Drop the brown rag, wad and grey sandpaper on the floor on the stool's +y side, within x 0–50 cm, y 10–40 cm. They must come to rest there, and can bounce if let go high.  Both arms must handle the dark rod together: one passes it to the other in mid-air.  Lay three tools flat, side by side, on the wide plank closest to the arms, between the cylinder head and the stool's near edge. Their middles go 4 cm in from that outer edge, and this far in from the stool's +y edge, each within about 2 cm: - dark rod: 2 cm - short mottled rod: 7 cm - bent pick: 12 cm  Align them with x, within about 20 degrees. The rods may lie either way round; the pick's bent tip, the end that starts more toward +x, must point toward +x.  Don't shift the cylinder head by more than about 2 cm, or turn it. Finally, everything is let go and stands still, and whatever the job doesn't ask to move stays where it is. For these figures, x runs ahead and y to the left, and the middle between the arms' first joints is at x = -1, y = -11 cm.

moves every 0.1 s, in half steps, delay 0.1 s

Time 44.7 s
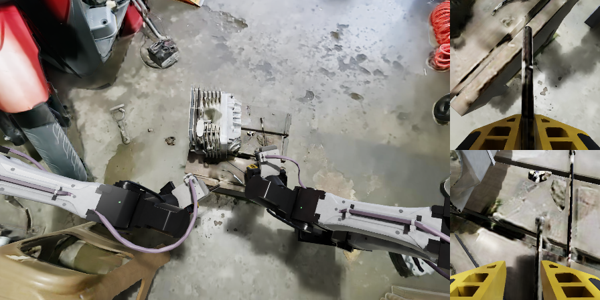C574 R526674287475566571597513522025 L478666264546583531557498418008

R513514498501504494500 L490472549528420465493
R513514498502504492500 L494470548528422465493
R515514499500502492500 L498472542527424467493
R513514498500502492500 L500478539528428471493
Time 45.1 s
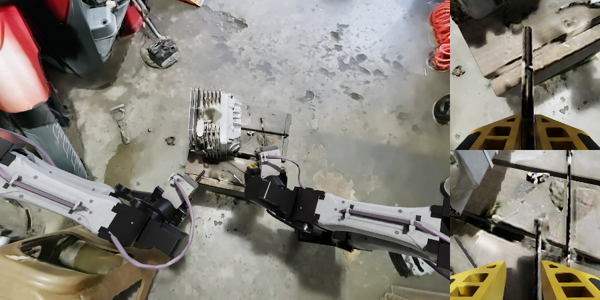C574 R526674287475565572597513521025 L473667268535577553579506439008

R513514498500502492500 L501488535529432475493
R513514498502502492500 L507500534527442477493
R513514498500502492500 L512508533523454476493
R513514498500502492500 L516508530519472477493
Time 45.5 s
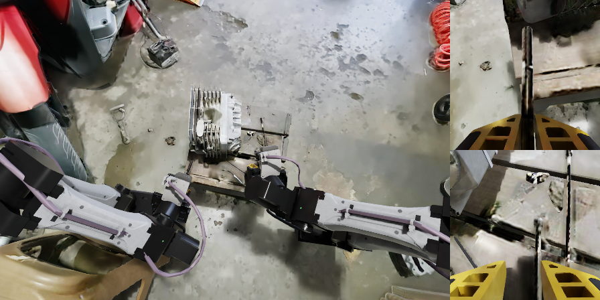C574 R526674288475565572597513521025 L470671273514567573595510472008

R513514498500502492500 L521504527514486480493
R513514498500502492500 L518494522515494487493
R513514498500502492500 L508488522515498495493
R513512498502502492500 L504486521515500499493
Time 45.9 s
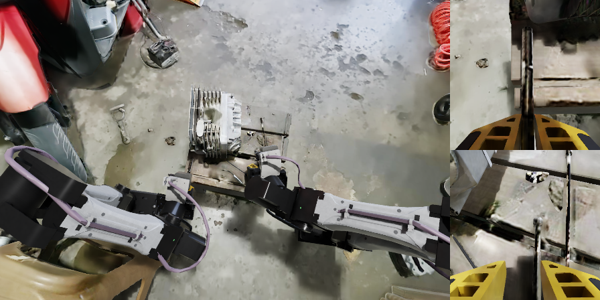C574 R526674288476565572597513521025 L472673273514566574597503478008

R511508498 L504486521515500497493
R509506498 L504486519515502497493
R505504497 L504486519515502499493
R505504497 L504486519515502499493
